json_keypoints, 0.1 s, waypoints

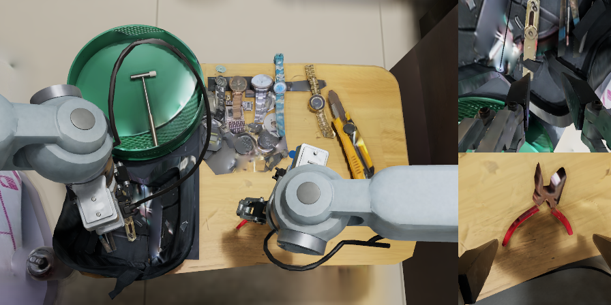R 231 -155 55, 0 0 -100, -32 -95 0, 89. L 271 128 87, -8 -1 -100, -35 94 2, 29. Camera 153 1 914, 24 -10 -97, -1 -100 9
{"right": {"points": [230.3, -155.1, 175.0, 247.9, -103.4, 54.9, 213.2, -207.2, 55.1]}, "left": {"points": [280.4, 128.7, 206.5, 262.6, 150.8, 87.3, 280.0, 104.6, 86.4]}}

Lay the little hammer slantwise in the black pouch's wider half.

{"right": {"points": [230.5, -155.5, 175.6, 247.2, -102.8, 55.8, 213.8, -207.6, 55.5]}, "left": {"points": [320.8, 117.1, 207.8, 305.8, 139.7, 88.3, 322.6, 93.0, 87.7]}}
